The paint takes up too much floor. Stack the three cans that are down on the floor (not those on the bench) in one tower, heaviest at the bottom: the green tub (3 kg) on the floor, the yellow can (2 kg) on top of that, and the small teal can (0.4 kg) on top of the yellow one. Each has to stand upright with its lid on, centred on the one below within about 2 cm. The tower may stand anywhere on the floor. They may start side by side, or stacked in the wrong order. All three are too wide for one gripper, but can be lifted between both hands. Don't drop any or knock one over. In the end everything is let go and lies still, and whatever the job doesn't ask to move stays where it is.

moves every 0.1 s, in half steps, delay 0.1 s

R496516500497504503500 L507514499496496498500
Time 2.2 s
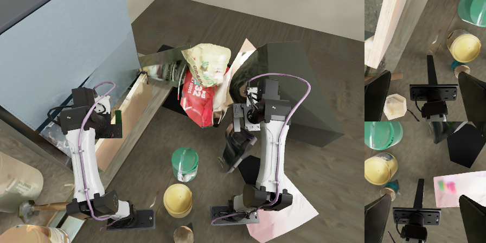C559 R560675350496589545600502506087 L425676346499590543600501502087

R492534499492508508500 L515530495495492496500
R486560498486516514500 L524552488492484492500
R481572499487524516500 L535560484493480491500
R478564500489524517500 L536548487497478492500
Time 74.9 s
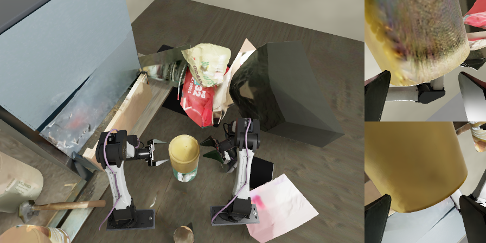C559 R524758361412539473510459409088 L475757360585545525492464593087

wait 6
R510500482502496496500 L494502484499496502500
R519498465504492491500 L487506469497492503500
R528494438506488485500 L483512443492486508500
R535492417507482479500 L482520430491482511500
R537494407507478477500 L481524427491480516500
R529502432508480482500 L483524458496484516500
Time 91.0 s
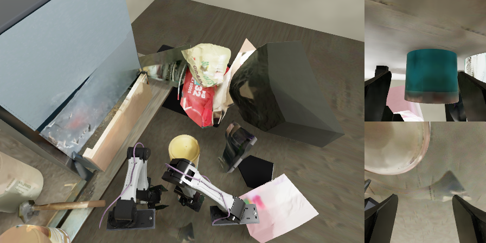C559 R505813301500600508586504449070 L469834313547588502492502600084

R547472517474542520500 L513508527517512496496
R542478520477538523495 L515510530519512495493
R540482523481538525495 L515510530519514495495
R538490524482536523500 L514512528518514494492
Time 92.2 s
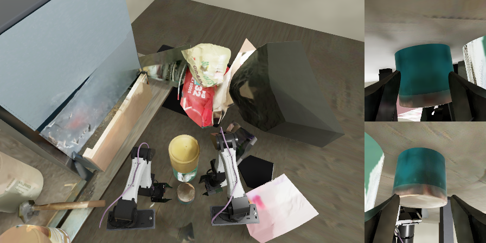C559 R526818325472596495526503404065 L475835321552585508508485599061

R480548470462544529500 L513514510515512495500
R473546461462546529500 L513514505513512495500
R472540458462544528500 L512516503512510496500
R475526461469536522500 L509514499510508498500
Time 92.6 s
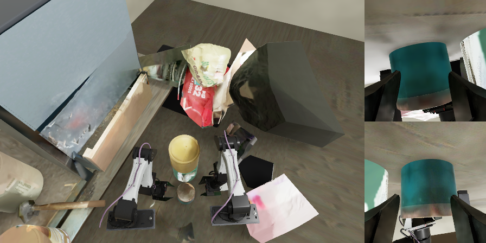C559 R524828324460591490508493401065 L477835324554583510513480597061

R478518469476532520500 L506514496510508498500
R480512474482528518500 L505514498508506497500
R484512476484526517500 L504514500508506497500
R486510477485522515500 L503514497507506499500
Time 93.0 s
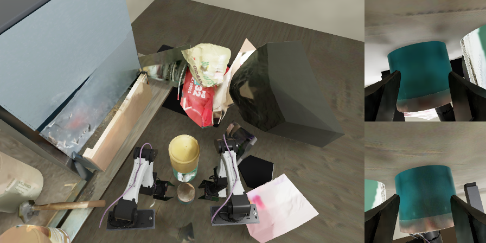C559 R522833320453588487495483402065 L478835324555583511515477596061

R488506482488520514500 L503514497507506499500
R490502487490516513500 L502514494505504498500
R491500485490514513500 L503514497505504498500
R491502481490514513500 L502514496505504498500
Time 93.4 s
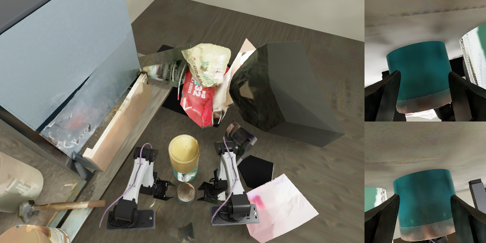C559 R521835318450586488489479403065 L479835325556582511516476596061

R490504476488516512500 L502514494507504499500
R490502476489514511500 L502516494505504498500
R492496482492510510500 L502516494504504500500
R493492491494508510500 L500512496
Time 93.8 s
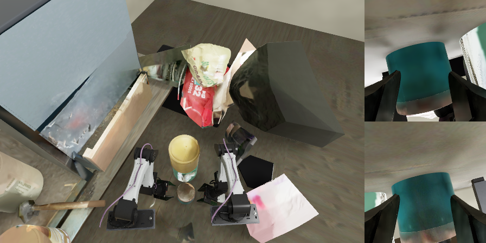C559 R521837316448585488485477404065 L479836325556582512517475595061

R493492491494506510500 L501504498
R494492489494506510500
R493492486494506508500
R495494485492504508500
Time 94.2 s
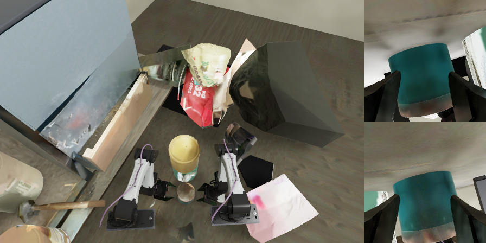C559 R520837317447584489484477404065 L479837324556582512518474595061

R495496487494502504500
R498496490
R499498493
R499498491
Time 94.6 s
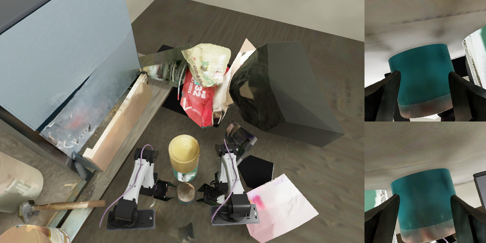C559 R520836316444582489483475405065 L479837324556582512518473595061

R501498492
R501500492
R501500492
R501500492
R500500494
R500500494
R500500496
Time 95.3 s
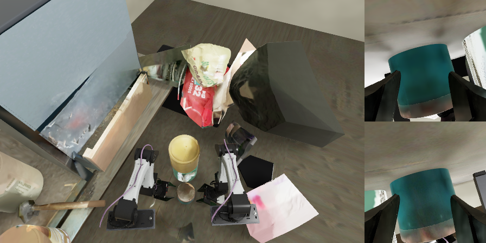C559 R520836316444582488483474405065 L479837324556582512518473595061

hold
hold
R494500500499500502495 L506502502498498499500
R486498503499500502495 L509502504498496499500
R473498508498498504495 L523500503
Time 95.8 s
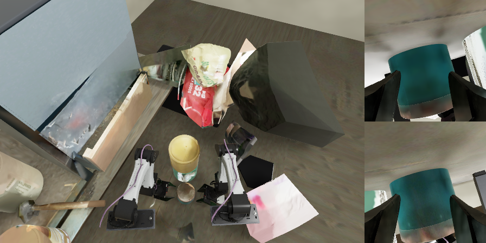C559 R520836316444582488482474405062 L479837324557582512519473594061

R460496513500494506500 L532500502496498498500
R454486528507494514500 L542486509499502491500
R450478546513494521500 L544474519502504484500
R452464558520494530500 L545454521504506476500
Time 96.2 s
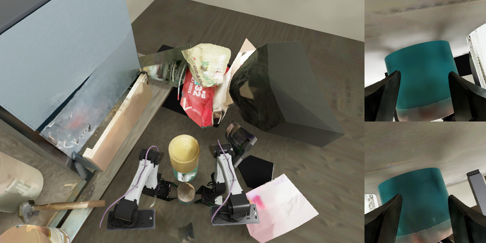C559 R516836313444581482485469406059 L484837324558581511520473594061

R443448563525490539500 L555436523506512466500
R446434557524490540500 L553422524507512464500
R450420553521490543500 L549408523506512459500
R451406551521492543500 L547396522505512457500
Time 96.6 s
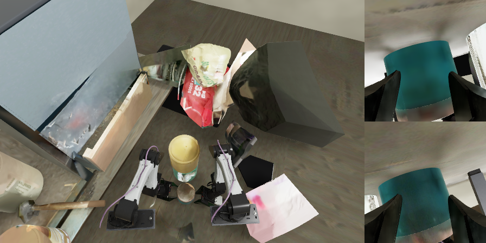C559 R516835313444581482484468407059 L484837323558581510520473594062

R452398552522492546500 L543388527506510455500
R453394556524494547500 L541386532510510456500
R451394555524492547500 L538386533511510457500
R453394550523492544500 L537388531511510459500
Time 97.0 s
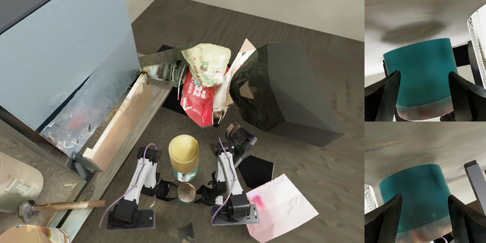C559 R516829312442579481485467407059 L484830322563577508518475595062

R454394543522492546500 L535390525510510461500
R453392539520492545500 L532390522507510462500
R454392537520492545500 L531388519507510462500
R455390535520492545500 L530388517505510463500
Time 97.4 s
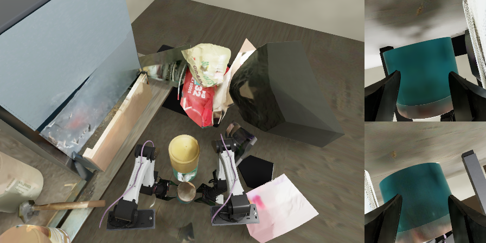C559 R515821313440578481486466407059 L484822322566574508517475595062

R456390533520492545500 L529390514503510462500
R455388529518492544500 L526390511502508464500
R456388527518492544500 L525390508500508463500
R455386525516492544500 L524390506499508465500
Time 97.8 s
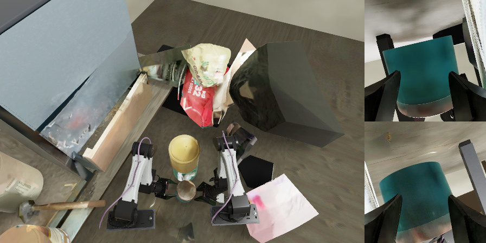C559 R515813313439577482486467407059 L484814322570571507516474595062

R456386523516492544500 L524390506499508465500
R456384523516492544500 L521390507501508466500
R457384521516492544500 L520388504499506465500
R457384519514492545500 L518390503499506467500
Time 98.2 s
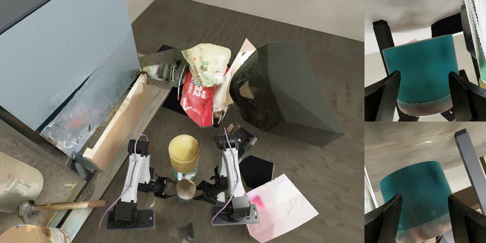C559 R515804313437576482487467407059 L484805322573568507515474595062

R458384517514492545500 L519390501499506467500
R460384513512494544500 L520392500499506467500
R459384511512494544500 L519392497499506467500
R459384509512494544500 L517392496496506468500
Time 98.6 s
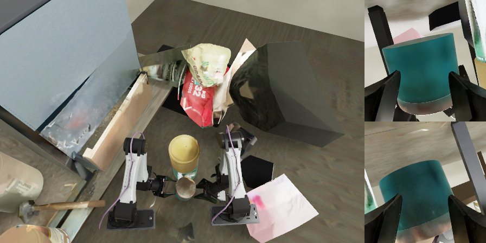C559 R514795313435574481489467406059 L483796321575566506514474596062

R459382509512494544500 L515390495496506468500
R460380507512494544500 L515388495496506468500
R461378505510494543500 L514388493496504468500
R462378502507494544500 L515390491493504469500
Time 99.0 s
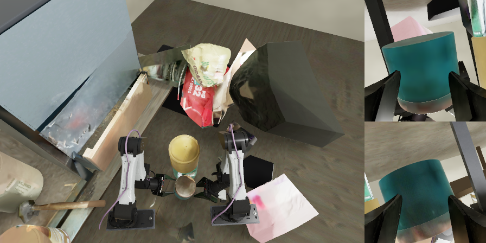C559 R513786313434572482489467406059 L483787321578563506514474596062

R461378499507494544500 L513390490493504469500
R461378499507494544500 L513390490493504469500
R462378497507494544500 L512390488493504469500
R463378495506494544500 L512390486492502468500
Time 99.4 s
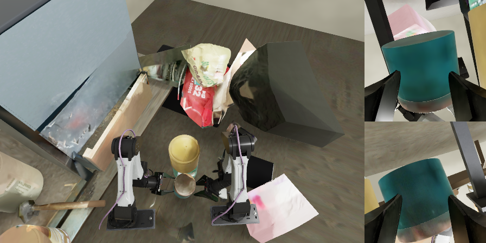C559 R513776313431570482490466406059 L483777320579561506513474596062

R466378494506494544500 L512390486492502468500
R466378494506494544500 L512390486491502470500
R466378492506494544500 L512390486491502470500
R467378497506494544500 L511392483488502471500
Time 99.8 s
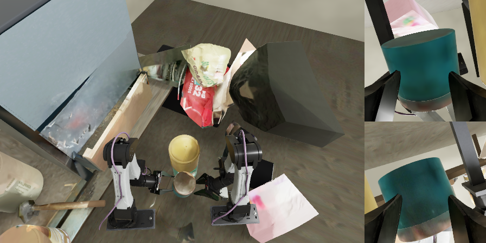C559 R512766312429568482491466406059 L482766319581558505512475596062

R467378501506494544500 L511394483488502471500
R468376504506494542500 L512394486488502471500
R468374504506494542500 L513394490488500471500
R468372510506496542500 L512392498490500472500
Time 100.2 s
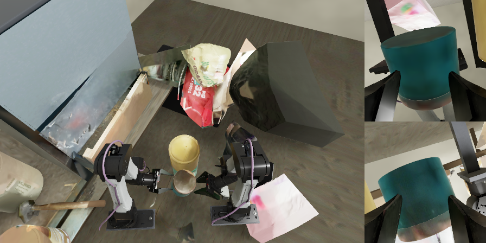C559 R512756312428566481493465406059 L482756319583556505512475596062

R469372513508496542500 L511390505492500473500
R468372519506496542500 L511390511492500473500
R470372526509496541500 L511390520493500475500
R471372538510496539500 L512394533494500478500
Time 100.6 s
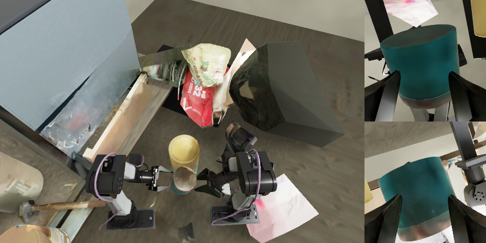C559 R512747313426565481493465407059 L482746320584554505510475596062

R473372545512496538500 L513398540494500482500
R472386562509494534500 L517412559495500487500
R473400575507492529500 L517424572493500491500
R472416556507492529500 L516440554493500491500
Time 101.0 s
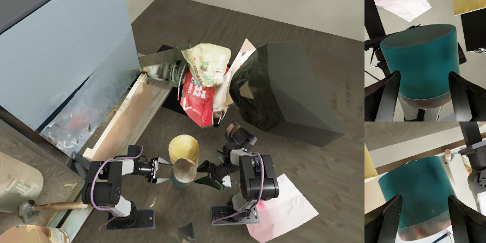C559 R512738321425564482494466406059 L483737328584554506510474596062

R472432556506492526500 L520456556490500494500
R474442556503492523500 L522466557488502497500
R473444560503492523500 L523470559490502498500
R472446573510492522500 L525470571496502498500
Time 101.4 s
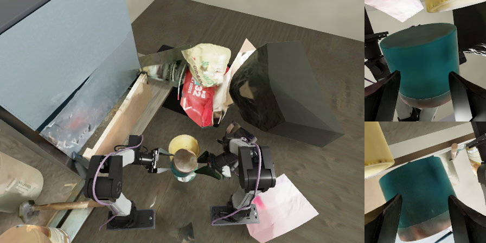C559 R513735332426564480494464407059 L483734338583555505510476597062

R470448572509490521500 L527472574498502499500
R470450567509490521500 L527476570
R465456572509490519500 L530480573499502502500
R464460571510490517500 L532484574501502503500
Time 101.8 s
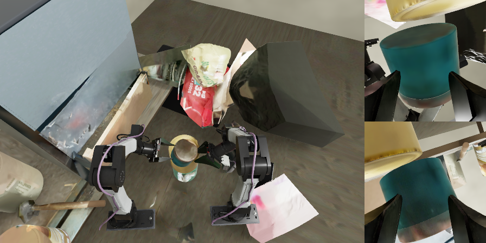C559 R513736344427566480493465407059 L484734351581558506511475596062

R462458554509490519500 L531484556
R457462545509490519500 L531490550503500499500
R452468536508490518500 L533494546504500500500
R449476533508488516500 L531504539506500500500
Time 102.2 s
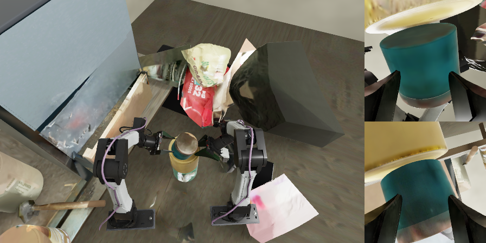C559 R514739354430569481493466406059 L485736360578562507511474596062

R447482528514486514500 L531512530508502501500
R449484513512486514500 L529514514507504503500
R450486505512486514500 L528514505506504502500
R463488506512488507500 L518510499502504505500
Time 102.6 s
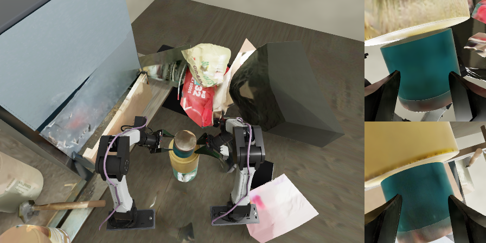C559 R514741357432570480492466406059 L484740364576565509510475596062

R477488508514488504500 L507508494499502508500
R490490509514490502500 L501502492
R500492511513492501500 L495500491498502504500
R505494513513494499500 L490502494
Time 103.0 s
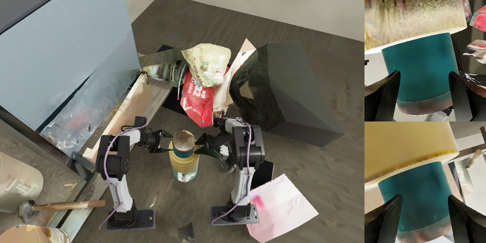C559 R514741357432571480492466406059 L483742364573568510510475596062

R512496514513496499500 L485502494
R515496515512496498500 L481504494498500504500
R516496513512496498500 L480504496
R519498517512498498500 L479504498
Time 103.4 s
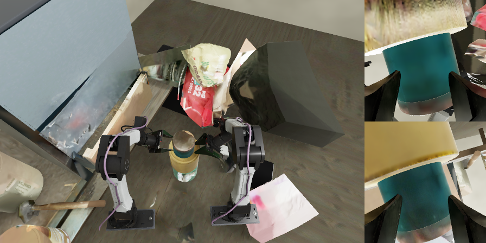C559 R514741357432571480494468406059 L483742364573568511512473595062

R523498518512500498500 L476502501497496503500
R523498518509502499500 L474502504
R517500516509500499500 L479500504
R512498514509498499500 L484500502
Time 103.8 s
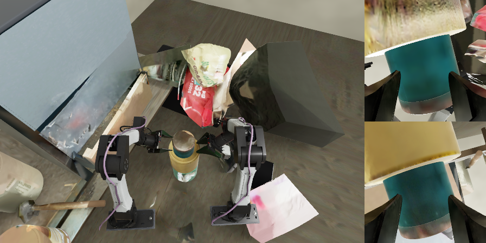C559 R517741358432571482492469405059 L481742364573568511512472595062

R506500511509498499500 L487498501
R504500510507498499500 L487498501
R504500510507498499500 L487498501
R506500511507498499500 L487498501
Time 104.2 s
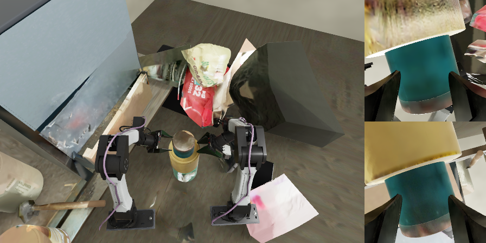C559 R517741358431571483492469405059 L481742364572568511512472595062

R504500510507498499500 L488498502
R504500510507498499500 L493498501
R504498512505498498500
R502498512
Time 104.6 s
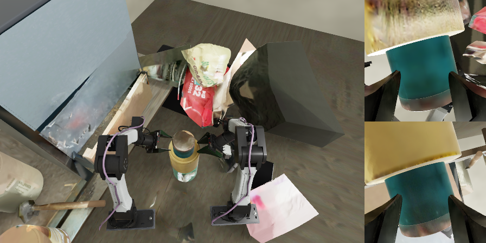C559 R518741358432571483493470405059 L479742364572568511511474596062

R502498512
R501498507
hold
hold
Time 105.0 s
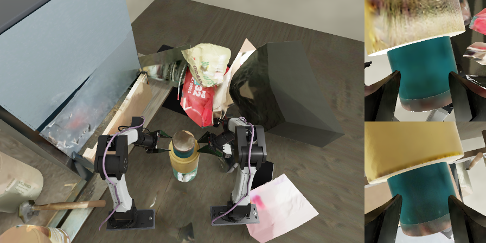C559 R518741359432572484493471404059 L479742364572569510511474596062

hold
hold
hold
R517492496502502501528 L492490503506500502525
R528486494502504501528 L488484504508500506525
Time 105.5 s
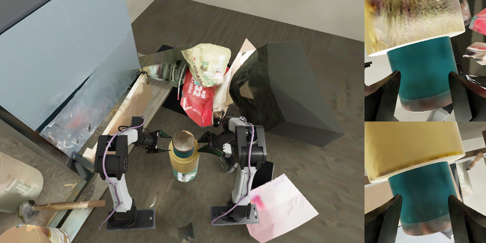C559 R518741359432572484493472404064 L479742364572569510511474596066

R529484493502504501518 L488482504510500506516
R526480485 L488474504510500506500
R517476479 L488468502512500507500
R516474476498500499500 L488468502512500507500
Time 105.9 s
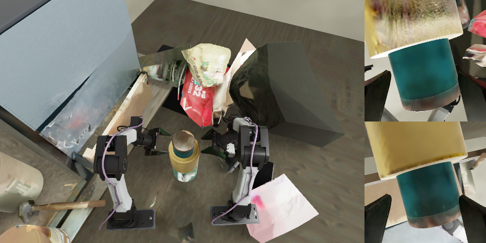C559 R523741360432572487490474404087 L477742365570571512511473596086

R516472478 L488470502510500506500
R515470480 L489474500508502506500
R513468479 L492476499508502506500
R511468479500500500500 L491474501508500506500
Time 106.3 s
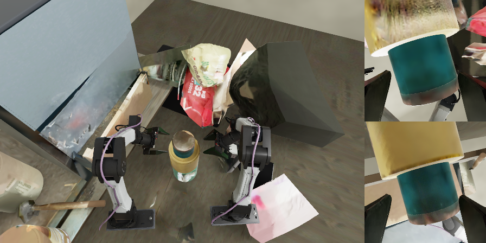C559 R526740359432572487489473404087 L476740365568572514512471595086

R510468480 L493472501510500506500
R505468483 L495474502509500504500
R501472481 L497480501507500503500
R499474482 L497482501
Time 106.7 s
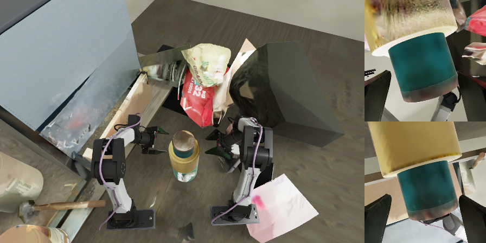C559 R528739359432572488489473404087 L475739365566574515513469594086

R498474484 L497484501
R498474484 L498482499
R497476486 L500484500
R497480486 L500490500
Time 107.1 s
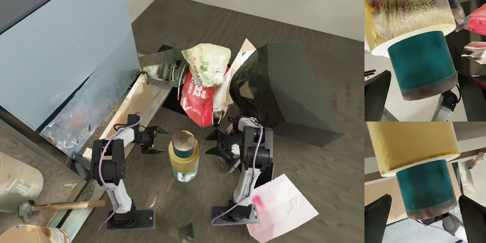C559 R528738359432572488489474404087 L474738365565574516513467594086

R497490486
R498500488 L500504496
R499504493 L499504497
L499504497
